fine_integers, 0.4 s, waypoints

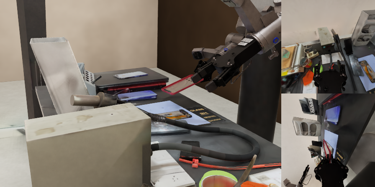R 148 -169 100, 86 19 -47, -46 -9 -88, 7. L 365 236 213, 81 -10 -57, -14 -99 -2, 70. Camera 709 778 384, -33 -90 -30, -94 34 0
14768,-16868,10031,-16807,13587,-8091,724,36477,23624,21343,27397,-2021,14269,7020

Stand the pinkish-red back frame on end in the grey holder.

26952,-24182,13979,-17695,16835,-6864,0,36477,23624,21343,27397,-2021,14269,7020
